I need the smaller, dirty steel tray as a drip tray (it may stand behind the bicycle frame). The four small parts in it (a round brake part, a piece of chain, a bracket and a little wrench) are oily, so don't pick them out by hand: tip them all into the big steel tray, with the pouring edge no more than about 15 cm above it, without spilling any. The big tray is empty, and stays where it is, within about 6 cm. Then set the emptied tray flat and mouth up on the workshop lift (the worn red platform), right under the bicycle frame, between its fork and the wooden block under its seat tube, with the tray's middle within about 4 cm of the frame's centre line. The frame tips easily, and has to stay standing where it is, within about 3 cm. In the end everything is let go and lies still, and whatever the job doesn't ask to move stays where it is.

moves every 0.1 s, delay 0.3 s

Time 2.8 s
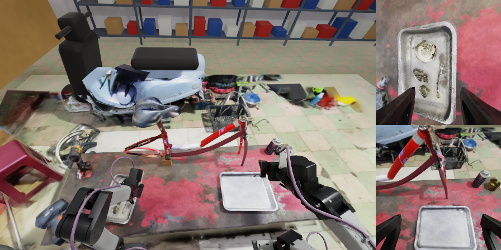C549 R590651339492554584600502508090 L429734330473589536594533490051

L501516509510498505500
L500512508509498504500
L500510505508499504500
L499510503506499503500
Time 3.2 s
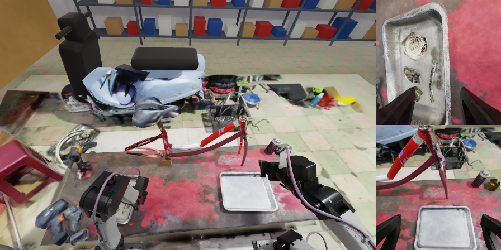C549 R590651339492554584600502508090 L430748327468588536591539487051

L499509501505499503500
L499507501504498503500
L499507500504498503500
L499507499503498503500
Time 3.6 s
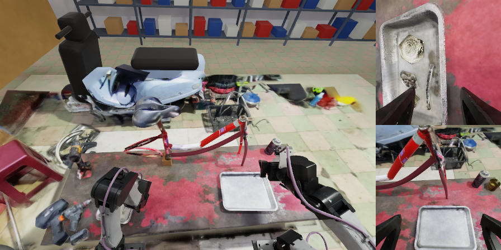C549 R590651339492554584600502508090 L431752327466585540590542488051

L498508498502498503500
L497506498502498503500
L497503499502498502500
L497501500502498502500
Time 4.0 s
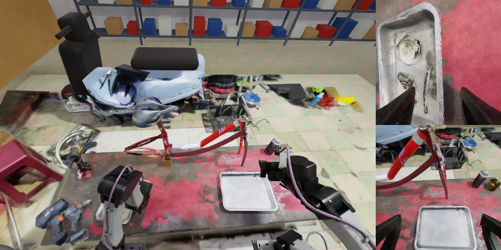C549 R590651339492554584600502508090 L431755327465584542589543488051

L497500500502498502500
L497500498
L497501497
L497501497
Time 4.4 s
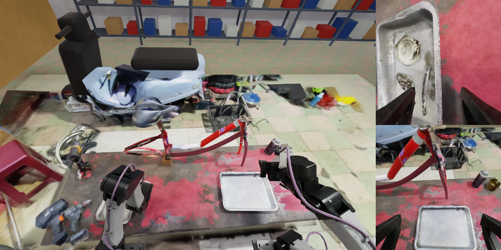C549 R590651339492554584600502508090 L431756327465583543589544488051

L497501498
L498500499
hold
hold
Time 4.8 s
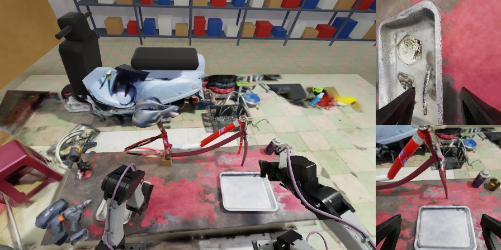C549 R590651339492554584600502508090 L431756327463582543589545490051

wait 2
L498504500
L495508500
L492514500
L490516501
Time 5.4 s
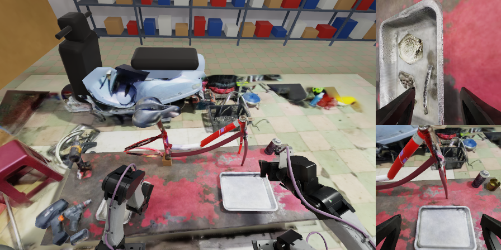C549 R590651339492554584600502508090 L431756327462582543588546490051

L489516504
L491515507501501499500
L495514509501502498500
L497513511502503497500
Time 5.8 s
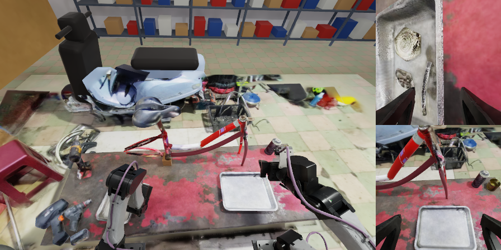C549 R590651339492554584600502508090 L428761325461582541588547491051

L497512512502503497500
L497512510501503498500
L500509510501503498500
L501507510501503498487
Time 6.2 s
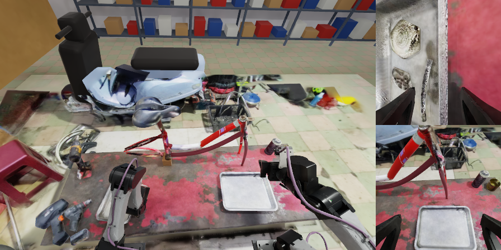C549 R590651339492554584600502508090 L424766325460582541588547491051

L500507509501502497487
L499508507501502497492
L499509506500502498490
L499509506500503498490
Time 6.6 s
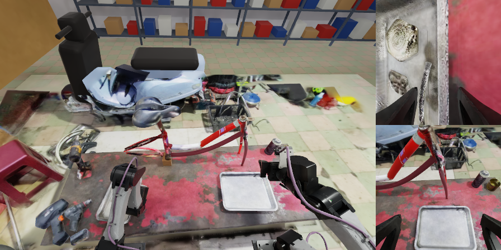C549 R590651339492554584600502508090 L423769326460582541588547491042

L501506507501503498495
L501503506501502498500
L501501506
L501501505
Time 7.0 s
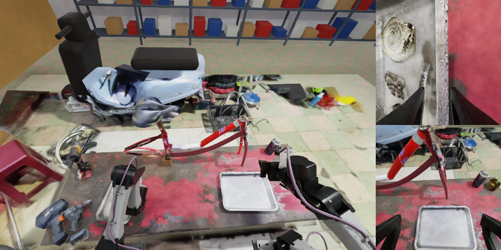C549 R590651339492554584600502508090 L422771326460582541588547491029

L501501505
L501501505
L501501505
L501501504
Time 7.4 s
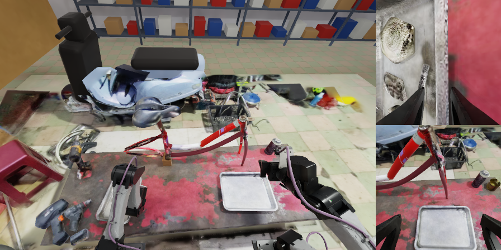C549 R590651339492554584600502508090 L422771327461582541588547490029

L501501502
hold
hold
hold
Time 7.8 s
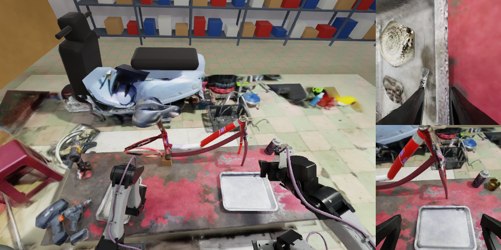C549 R590651339492554584600502508090 L422772328462582543588546490029

hold
L500500499499500500471
L500500499499500500471
L498499499500499501488
L497496502
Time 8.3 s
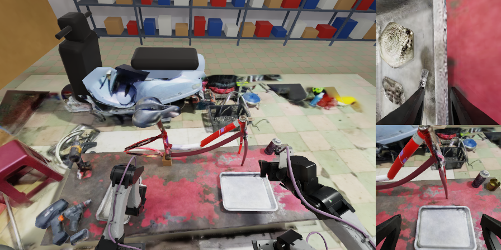C549 R590651339492554584600502508090 L423772328463583543589545489020

L497496502501500503500
L496496502501500503500
L498489503501500503498
L500481505502500504498
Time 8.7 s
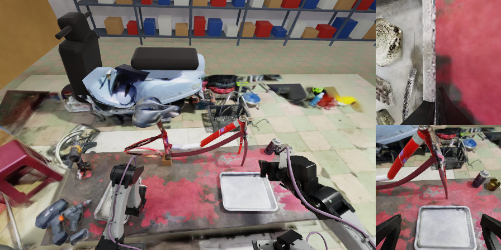C549 R590651339492554584600502508090 L423773327465584541590542489002

L505470508502500503498
L508461512504499503498
L511458517506498503498
L511461518507497503498
L504473513506496503498
L497482508505495504498
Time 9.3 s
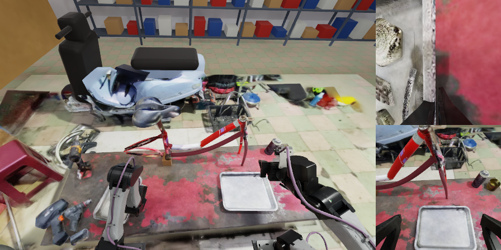C549 R590651339492554584600502508090 L426767326466586539590542485002

L493488506504495504498
L493488508505495504498
L493486511507496504498
L494485513508496504498
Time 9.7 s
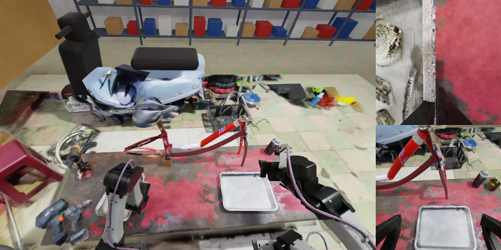C549 R590651339492554584600502508090 L429762328467586540590541484002

L495486514508496503498
L496488512507497503498
L498492509505498502498
L499496506
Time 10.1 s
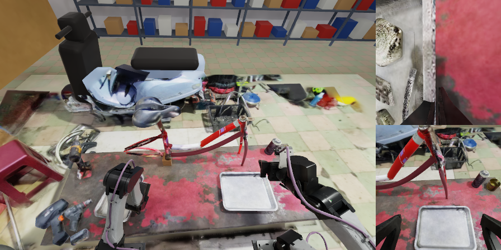C549 R590651339492554584600502508090 L428762328465585539589543486002

L501499504
L502499504
L502500503
L502500502
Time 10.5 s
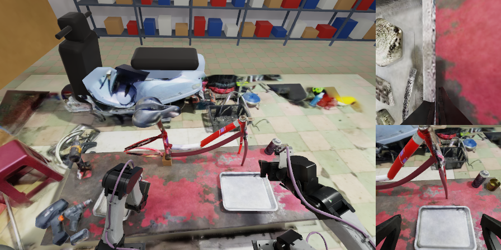C549 R590651339492554584600502508090 L427759329462582542588546491002

hold
hold
hold
hold
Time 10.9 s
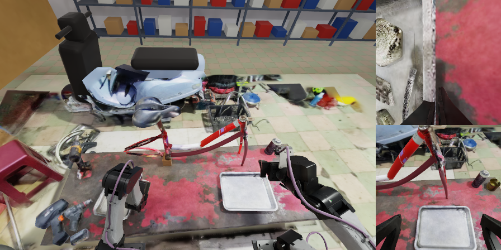C549 R590651339492554584600502508090 L427759330462582543588546491002

hold
L511497496499503499498
L522493493499506499498
L533489488498509499498
L537487482497510500498
L534489476495510501498
L517495476494505502498
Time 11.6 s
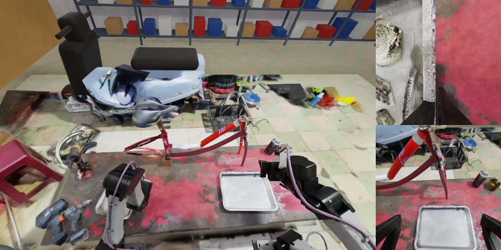C549 R590651339492554584600502508090 L432758331465582546588545488002

L514497473494505503498
L516496472494506503498
L521493469494508503498
L518494475494507503498
